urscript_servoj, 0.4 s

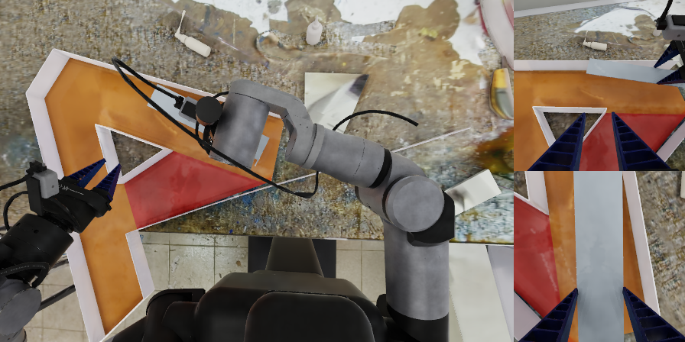R joints -111 -20 63 -66 -95 81 -81, 401 154 101, 12 37 -92, 90 -42 -5, 61. L joints 61 71 94 -130 119 61 94, 311 373 225, 75 -26 -61, -29 -96 4, 36. Camera 302 -1 782, 0 11 -99, 1 -99 -11
servoj([-1.9336, -0.3546, 1.0933, -1.1557, -1.6617, 1.4154, -1.4163]) # right
rq_move(106) # right
servoj([1.0645, 1.2371, 1.6466, -2.2628, 2.0824, 1.0603, 1.6327]) # left
rq_move(167) # left

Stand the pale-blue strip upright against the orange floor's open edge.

servoj([-1.8750, -0.4814, 1.0690, -1.3369, -1.6650, 1.3722, -1.2327]) # right
rq_move(207) # right
servoj([1.1117, 1.4366, 1.7046, -2.2432, 2.1127, 1.0887, 1.4549]) # left
